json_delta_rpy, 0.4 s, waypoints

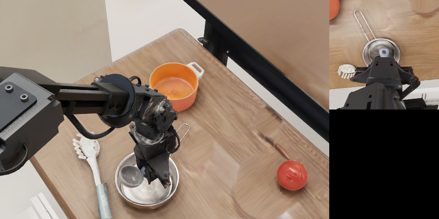R 221 70 58, 0 -1 -100, -15 -99 1, 19. Camera 45 -179 617, 37 46 -81, 78 -63 0

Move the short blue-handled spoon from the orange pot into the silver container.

{"arm": {"position": {"x": 4.0, "y": 1.4, "z": -22.2}, "rotation": {"roll": 0.1, "pitch": 0.0, "yaw": -0.3}, "grip": 0.00}}
